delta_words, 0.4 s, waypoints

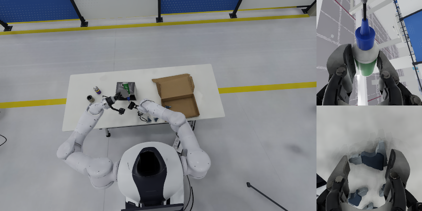R -170 1314 470, -26 96 12, 44 1 90, 62. L -225 950 489, 89 -15 44, -10 86 50, 36. Camera 1335, -1 93 38, 100 1 0

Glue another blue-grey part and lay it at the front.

R right 2 down 6 tipaway 0 open 10 L ccw 1 close 13
